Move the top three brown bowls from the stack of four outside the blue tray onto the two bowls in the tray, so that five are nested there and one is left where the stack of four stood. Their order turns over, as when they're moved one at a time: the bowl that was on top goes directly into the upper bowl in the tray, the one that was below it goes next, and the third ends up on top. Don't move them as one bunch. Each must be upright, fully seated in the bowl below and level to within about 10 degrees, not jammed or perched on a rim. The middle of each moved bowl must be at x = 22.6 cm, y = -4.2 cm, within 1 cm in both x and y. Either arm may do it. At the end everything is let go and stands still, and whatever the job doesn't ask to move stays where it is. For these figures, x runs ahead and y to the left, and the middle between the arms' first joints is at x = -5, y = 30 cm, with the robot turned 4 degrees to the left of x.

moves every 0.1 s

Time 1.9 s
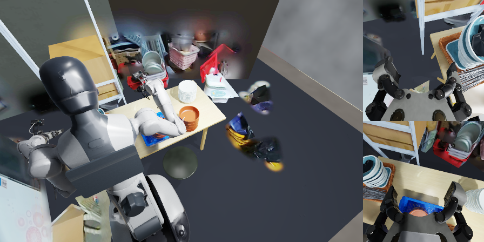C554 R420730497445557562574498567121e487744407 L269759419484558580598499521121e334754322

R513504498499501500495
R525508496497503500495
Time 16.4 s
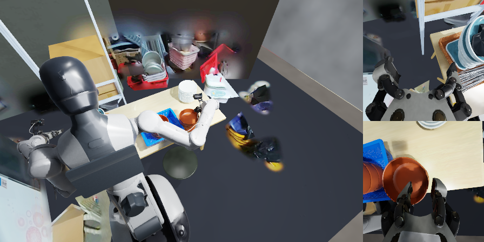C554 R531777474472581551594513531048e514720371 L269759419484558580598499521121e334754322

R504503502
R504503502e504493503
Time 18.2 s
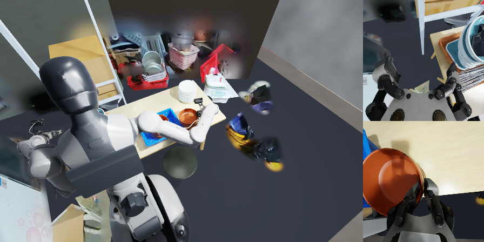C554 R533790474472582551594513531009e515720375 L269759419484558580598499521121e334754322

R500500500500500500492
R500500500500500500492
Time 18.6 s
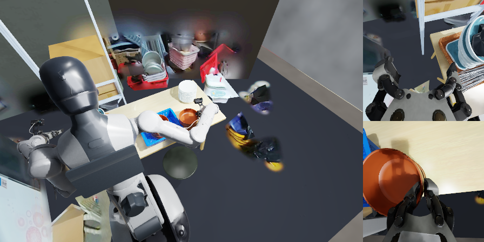C554 R533789474472582550594513531009e515720374 L269759419484558580598499521121e334754322

R499473501
R499464501
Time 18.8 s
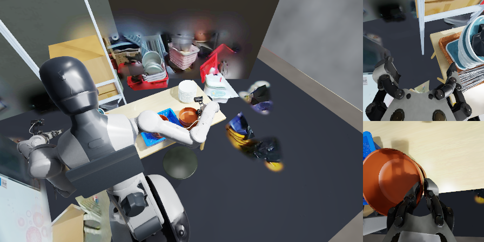C554 R532784474472582550594513531009e515718373 L269759419484558580598499521121e334754322

R500475502
R500491501
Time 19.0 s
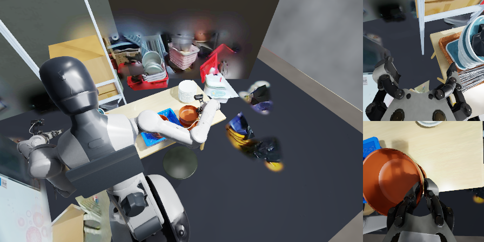C554 R533780474472582551594513531009e516717372 L269759419484558580598499521121e334754322

hold
R499498501
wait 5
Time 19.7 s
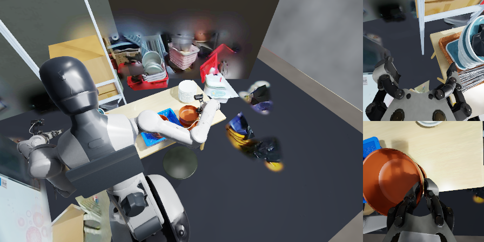C554 R533779474472582551594513531009e516717372 L269759419484558580598499521121e334754322

hold
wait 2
R491490498500499500492
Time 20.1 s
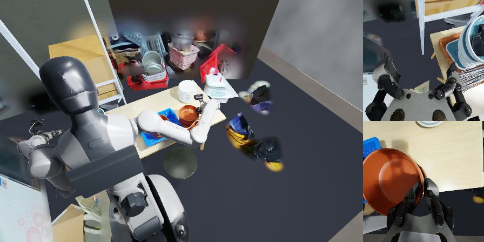C554 R532779474472582550594513531009e516717372 L269759419484558580598499521121e334754322

R483481497500497500492
R475478496500496500492
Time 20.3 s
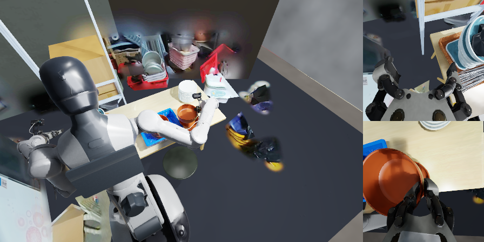C554 R528774474471582550593513533009e516716370 L269759419484558580598499521121e334754322

R473480495500496500492
R469485494500496500492
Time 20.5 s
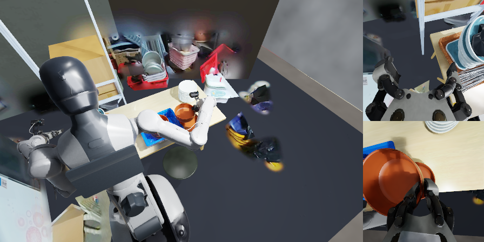C554 R522771473470582549593513535009e516715368 L269759419484558580598499521121e334754322

R468490493500496500492
R466496492500495500492
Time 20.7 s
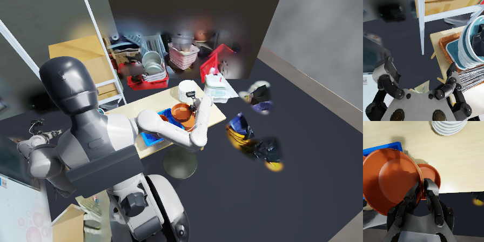C554 R517769472469582548592513537009e516715366 L269759419484558580598499521121e334754322

R465499492501496500492
R464501491500496500492
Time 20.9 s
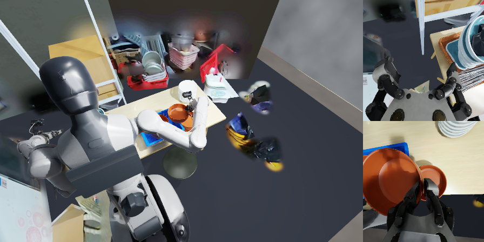C554 R508769470467581548591513540009e515716363 L269759419484558580598499521121e334754322

R464501491500496500492
R465501492500495500492
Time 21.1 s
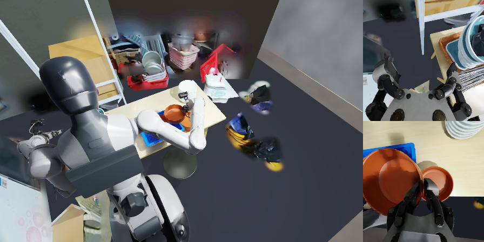C554 R501768469466582547589513543009e514716362 L269759419484558580598499521121e334754322

R464501492500495500492
R465501492500496500492
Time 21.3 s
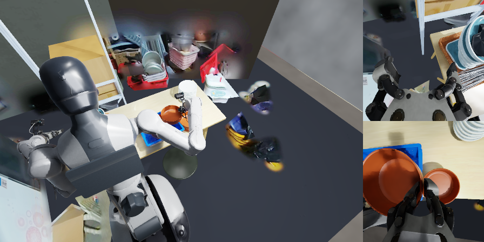C554 R494769468465582546588513546009e513717360 L269759419484558580598499521121e334754322

R464501492500496500492e494509496
R464502492500496500492e494510497
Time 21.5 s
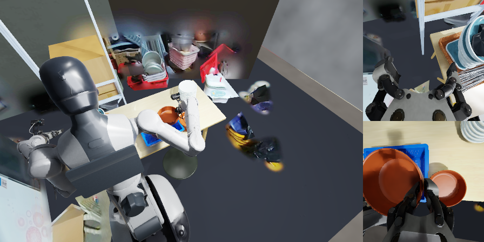C554 R487769466464582545587513548009e512718360 L269759419484558580598499521121e334754322

R463500493500495501492
R464502493500495500492
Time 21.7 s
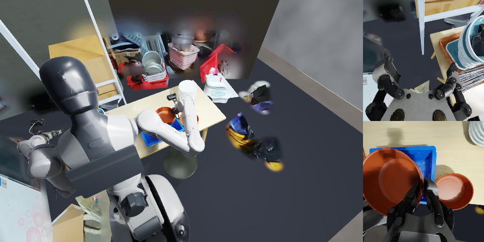C554 R480769465462582543586513550009e512719359 L269759419484558580598499521121e334754322

R465504493500496500492
R477502496
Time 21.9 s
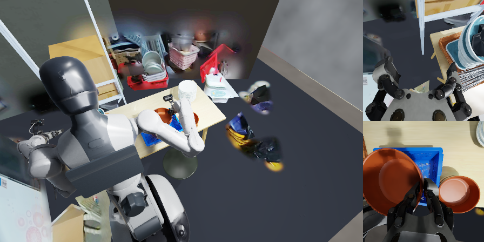C554 R474770464461582542584513552009e512720360 L269759419484558580598499521121e334754322

R481506496
R482510496501499500492
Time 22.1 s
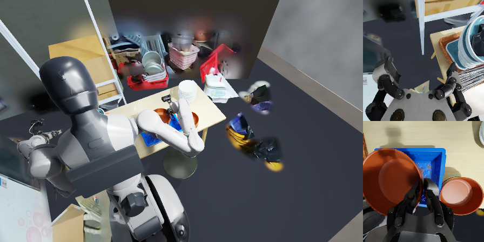C554 R471771463461582543584513553009e511720359 L269759419484558580598499521121e334754322

R480510495
R489512498
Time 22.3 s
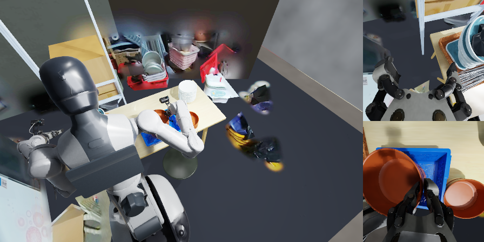C554 R468773463461582542584513553009e511720359 L269759419484558580598499521121e334754322

R495512499
R499512499
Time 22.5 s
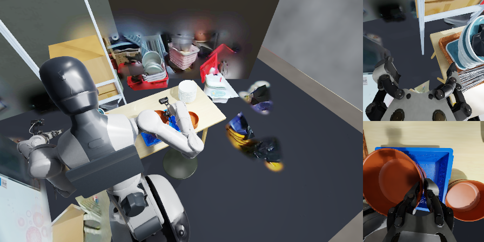C554 R467775462461581542584512554009e511721359 L269759419484558580598499521121e334754322

R500510500
R500507500
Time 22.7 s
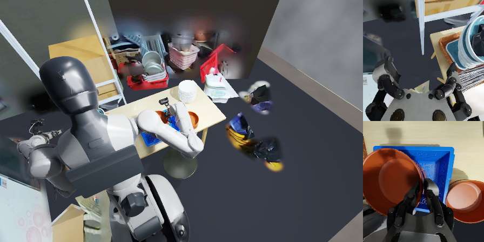C554 R467777462461582542584513554009e510721359 L269759419484558580598499521121e334754322

R500506500
R500507500
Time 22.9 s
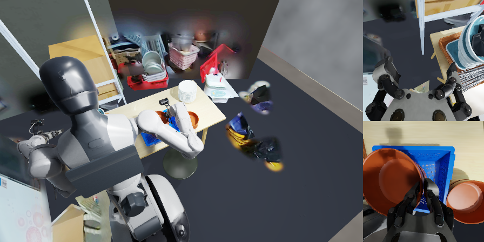C554 R467778462461581542584513554009e510721359 L269759419484558580598499521121e334754322

R500507500
R500507501
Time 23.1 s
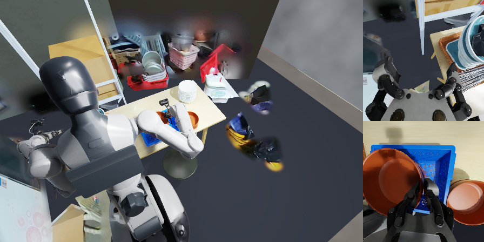C554 R467779462461581542584513553009e510722359 L269759419484558580598499521121e334754322

R500506501
R500504500
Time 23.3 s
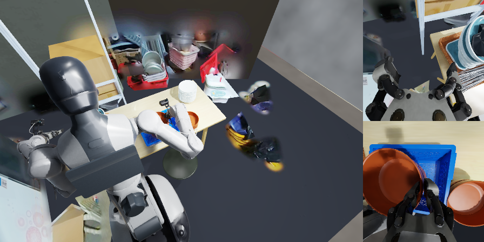C554 R467780462461582542584513553009e510722359 L269759419484558580598499521121e334754322

hold
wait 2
R500501500500499500521
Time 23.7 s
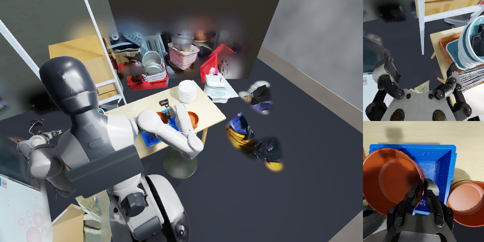C554 R467780462460581542583513554011e510722359 L269759419484558580598499521121e334754322

R500501500500499500521
R501501500500500500516
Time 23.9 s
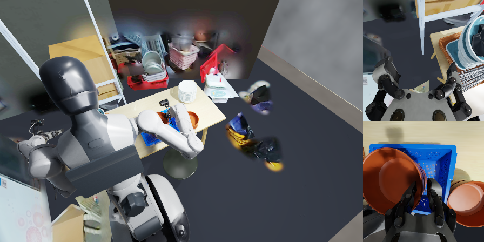C554 R467780462460581542583513554027e510722359 L269759419484558580598499521121e334754322

hold
hold
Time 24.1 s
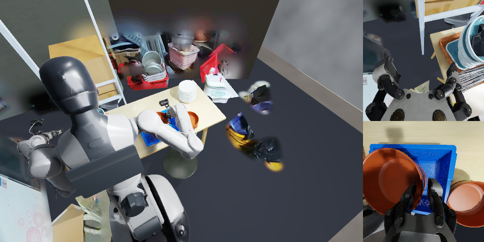C554 R467780462460581542583513554028e510722359 L269759419484558580598499521121e334754322

hold
hold
R500488500499500500520
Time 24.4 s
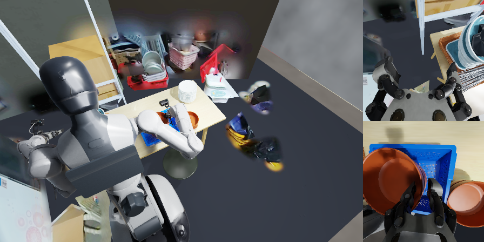C554 R467780462460582542583513554031e510722359 L269759419484558580598499521121e334754322

R500475500499500500520
R507469503501501499513
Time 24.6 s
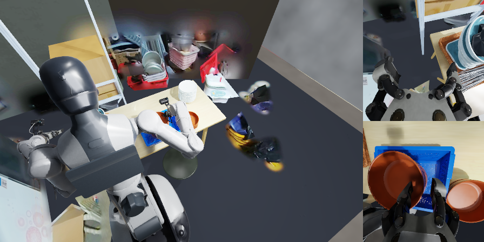C554 R467775462460582542583514553046e511721359 L269759419484558580598499521121e334754322

R514472504501502499500
R524484505501504500500
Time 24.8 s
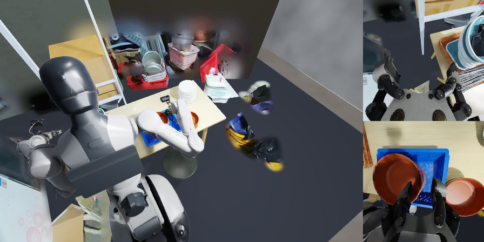C554 R471770463461581543584513552047e511720359 L269759419484558580598499521121e334754322

R531493506501505500500
R536502506499506499500
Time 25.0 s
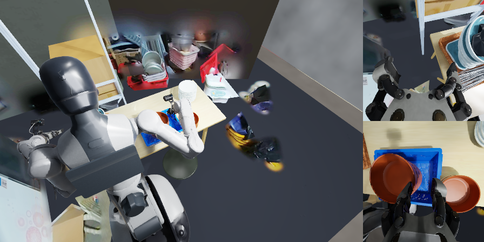C554 R477769464462581544586513549047e511720358 L269759419484558580598499521121e334754322

R535505506499505499500
R534507506500505500500e497504499
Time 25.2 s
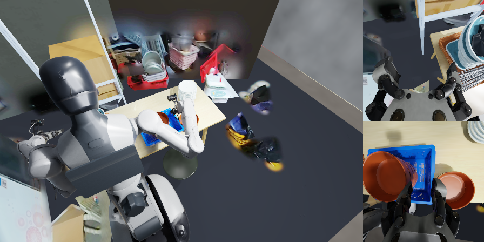C554 R484770465464582545588513546047e511720358 L269759419484558580598499521121e334754322

R534508506500506500500e497506500
R534508506500506500500
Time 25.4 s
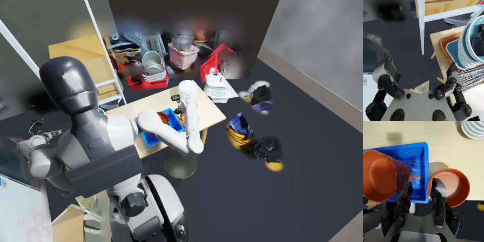C554 R491772466466582546589513543047e510721358 L269759419484558580598499521121e334754322

R534508506500506500500
R535507507500506500500
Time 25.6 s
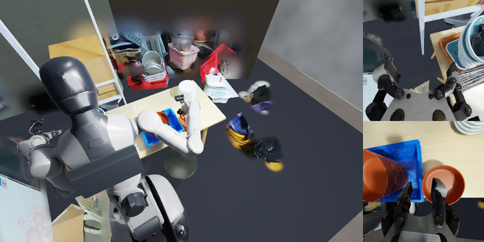C554 R497774467468582548591513539047e510721358 L269759419484558580598499521121e334754322

R534507507500505500500
R534507508501505500500
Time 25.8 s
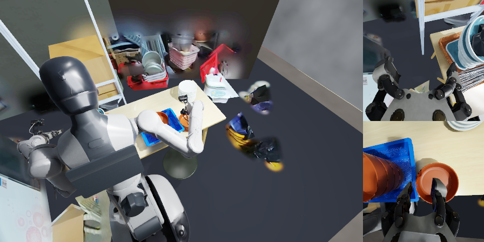C554 R504775468469582549592513536047e511721360 L269759419484558580598499521121e334754322

R533507508501505500500
R534507507500506500500
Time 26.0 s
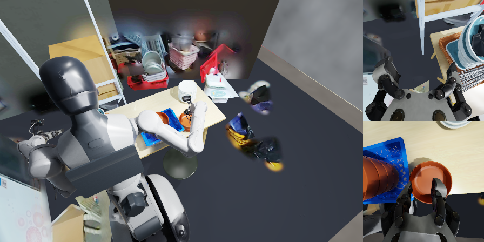C554 R511777469471581550593513533047e511721361 L269759419484558580598499521121e334754322

R533507507500505500500
R533508507500505500500
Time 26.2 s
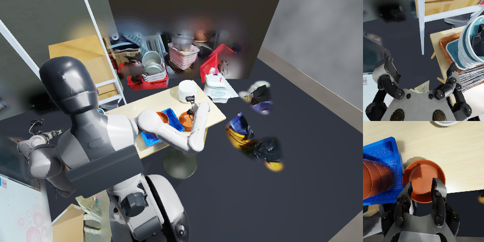C554 R517779470472581551595514530047e512722363 L269759419484558580598499521121e334754322

R532508507500505499500
R520505505500503499500
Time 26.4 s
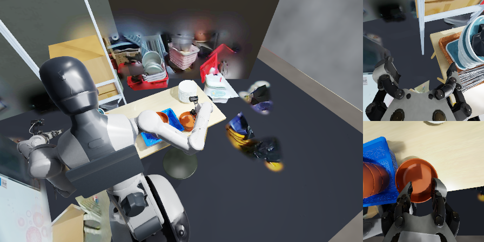C554 R523781471474582552596513527047e512722365 L269759419484558580598499521121e334754322

R516505505500503500500
R516507505
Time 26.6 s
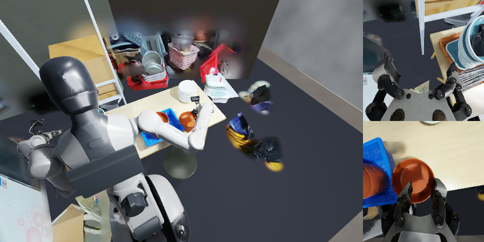C554 R526782471475582552596513525047e512722366 L269759419484558580598499521121e334754322

R516508503500503500500
R512506503
